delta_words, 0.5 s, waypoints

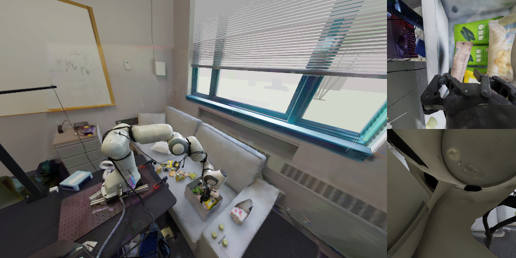R 156 997 607, -36 93 -5, 75 31 58, 66. Camera 1075, 3 45 89, 100 -6 0

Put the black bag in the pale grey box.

R left 9 up 90 away 25 tipaway 3 ccw 11 tipright 2 open 16
